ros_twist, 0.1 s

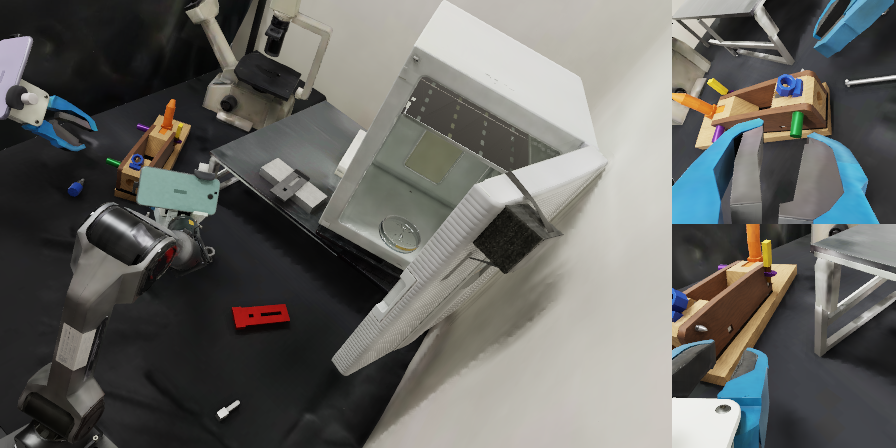R 460 -21 83, 67 65 -35, 68 -73 -7, 28. L 378 150 162, 69 -51 -51, -72 -47 -51, 29. Camera -174 -509 867, 74 13 -66, 47 -80 37

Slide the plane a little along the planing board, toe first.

right_twist: {linear: {x: -0.078, y: -0.002, z: 0.002}, angular: {x: 0.20, y: 0.13, z: -0.24}}
right_gripper: {position: 0.044}
left_twist: {linear: {x: -0.057, y: 0.058, z: 0.090}, angular: {x: -0.06, y: -0.04, z: -0.01}}
left_gripper: {position: 0.030}
